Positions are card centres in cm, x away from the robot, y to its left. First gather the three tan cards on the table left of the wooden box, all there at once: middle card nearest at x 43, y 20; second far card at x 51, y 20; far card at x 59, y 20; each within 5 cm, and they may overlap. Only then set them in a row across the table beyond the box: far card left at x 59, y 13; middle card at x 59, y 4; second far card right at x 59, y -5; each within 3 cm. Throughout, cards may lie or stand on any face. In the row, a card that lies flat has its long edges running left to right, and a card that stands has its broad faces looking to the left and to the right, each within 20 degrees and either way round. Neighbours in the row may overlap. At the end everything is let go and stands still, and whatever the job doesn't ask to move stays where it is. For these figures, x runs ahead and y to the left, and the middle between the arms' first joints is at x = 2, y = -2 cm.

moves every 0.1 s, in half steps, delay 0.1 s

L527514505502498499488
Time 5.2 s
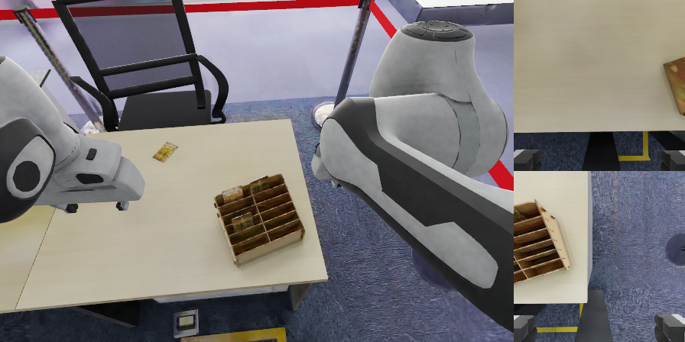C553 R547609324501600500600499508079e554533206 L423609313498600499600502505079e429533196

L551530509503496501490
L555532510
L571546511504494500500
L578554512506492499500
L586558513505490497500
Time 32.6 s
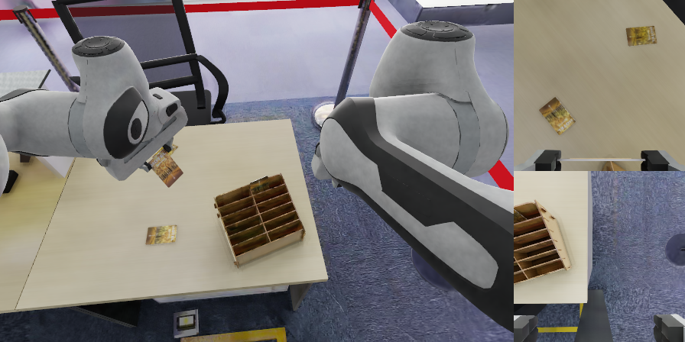C553 R547609324501600500600499508078e554533206 L437624352497600507554495584053e433526239

L466590518498458490500
L474596519498456490500
L479594516498460490500
L479600516498458490500
L479604516499456489500
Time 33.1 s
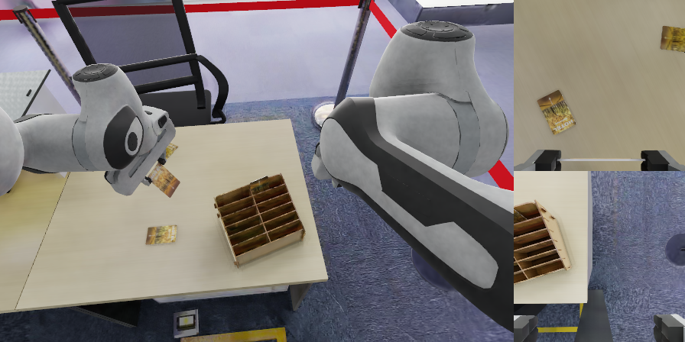C553 R547609324501600500600499508078e554533206 L433637353502600503536497593053e429527248

L481596516499458489500
L480598514498454490500
L480600514495448489500
L482602513495448489500
L483602515497452488500
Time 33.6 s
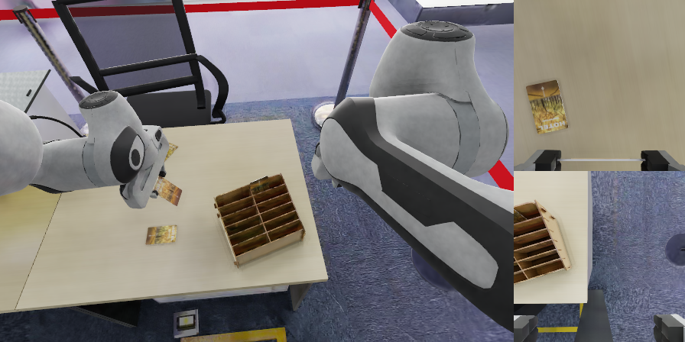C553 R547609324501600500600499508078e554533206 L430652353508600500511499599053e424530260

L478600515498466492500
L475598514501478497500
L462588513502486499500
L451576514503490501500
L458554515503492501500
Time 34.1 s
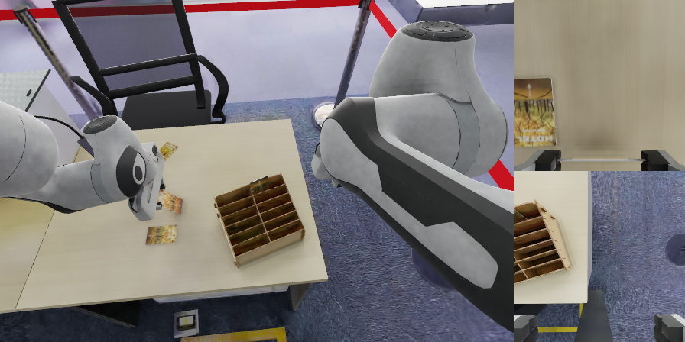C553 R547609324501600500600499508078e554533206 L427667352513599499495502600053e420535270

L458550515
L465550514
L466554512
L470550512
L474550510
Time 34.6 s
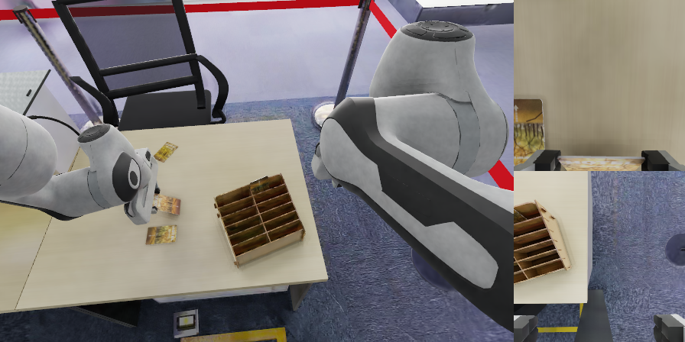C553 R547609324501600500600499508078e554533206 L421673353514599499492502600053e417538275

L478548510
L481546511
L481546511
L481544511
L480544509
